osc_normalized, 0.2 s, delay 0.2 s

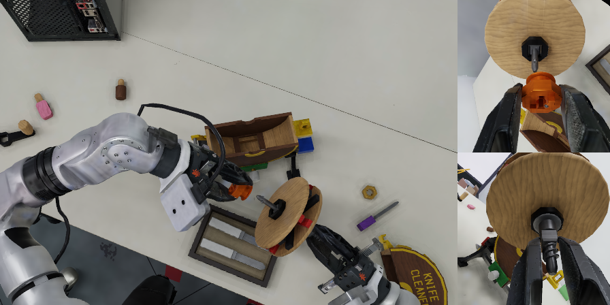R 257 -111 196, 32 92 24, 59 -39 71, 12. L 268 14 250, 12 -82 -56, -59 40 -70, 30. Camera 105 -38 942, 28 11 -95, 37 -93 0

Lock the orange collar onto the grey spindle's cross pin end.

[-0.003, 0.004, -0.006, 0.000, 0.000, 0.000, 1.00, 0.000, 0.000, 0.000, 0.000, 0.000, 0.000, 1.00]
